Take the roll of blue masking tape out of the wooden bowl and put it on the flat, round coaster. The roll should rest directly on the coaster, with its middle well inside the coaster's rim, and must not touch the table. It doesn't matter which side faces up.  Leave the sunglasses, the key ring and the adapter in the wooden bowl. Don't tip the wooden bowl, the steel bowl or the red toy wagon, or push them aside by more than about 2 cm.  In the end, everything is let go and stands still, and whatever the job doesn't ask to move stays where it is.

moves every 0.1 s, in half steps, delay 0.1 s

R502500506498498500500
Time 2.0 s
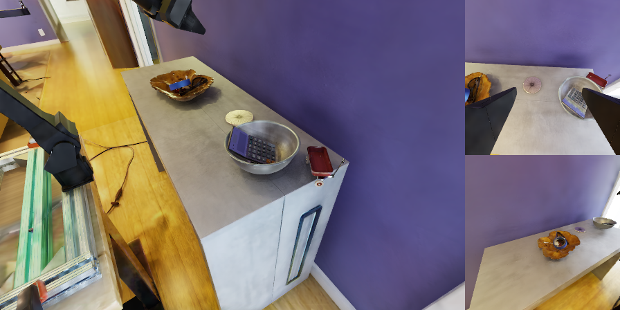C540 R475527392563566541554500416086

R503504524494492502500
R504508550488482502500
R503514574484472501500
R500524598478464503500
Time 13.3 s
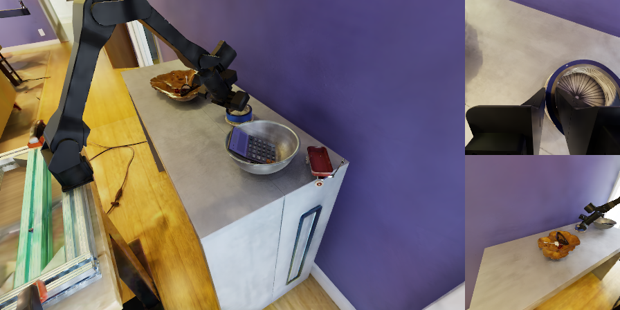C540 R490602437530585544580502441010

R500508500
R500510500
R500510500
R500500500
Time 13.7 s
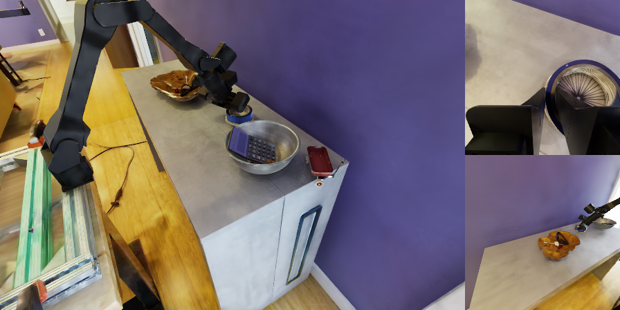C540 R491603437531584545580502441010

R500500500
hold
hold
hold
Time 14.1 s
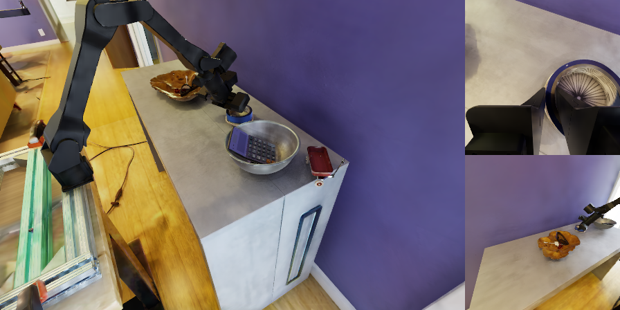C540 R490604437530584544581502441010

hold
R500500500502500498522
R500500500500500498522
R498500500500500500520
hold
R498480496
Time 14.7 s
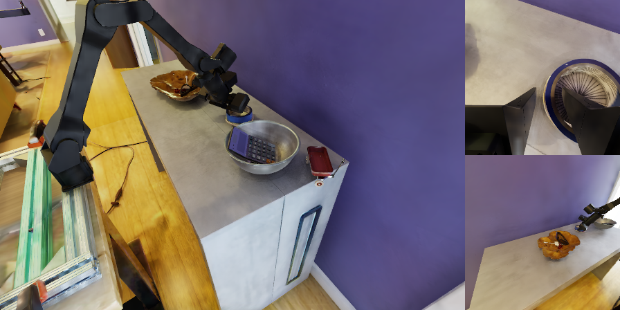C540 R490604437530584544581502441031

R494462494
R481434483
R469420471
R465410469
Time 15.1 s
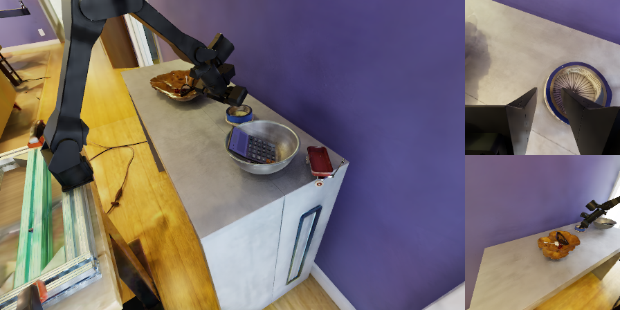C540 R487592434530584545581502441031

R469410469
R481444483
R492482496
hold
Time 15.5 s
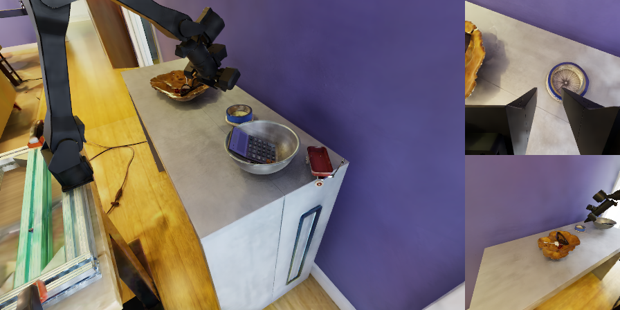C540 R483581430531584545580502441031

hold
hold
hold
hold
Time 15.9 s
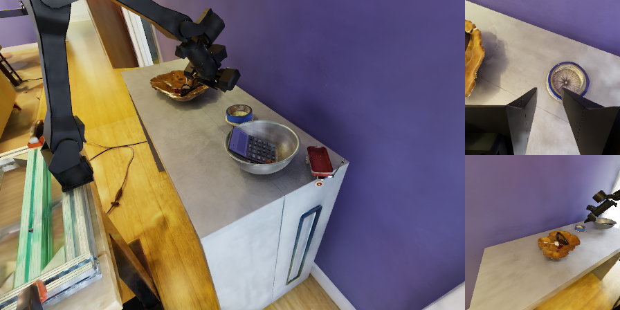C540 R483581430531584545580502441031

hold
hold
hold
hold
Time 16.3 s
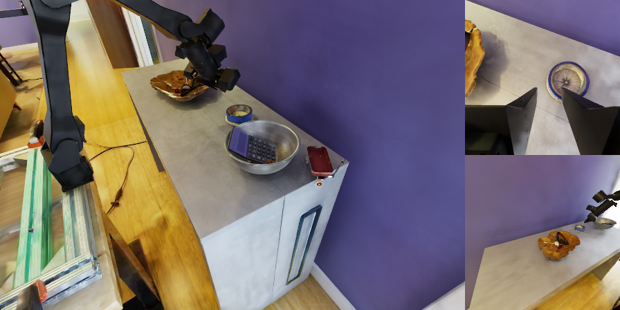C540 R483581430530584545581502441031

hold
hold
hold
hold
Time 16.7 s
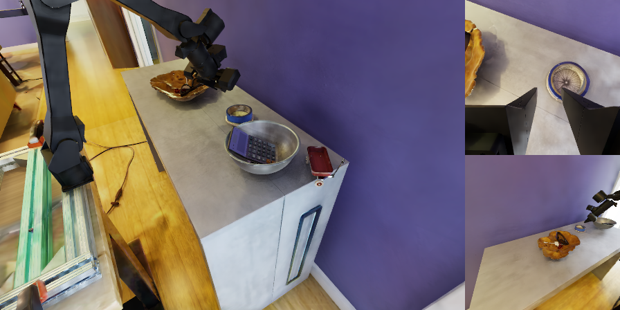C540 R483581430530584545581502441031

done
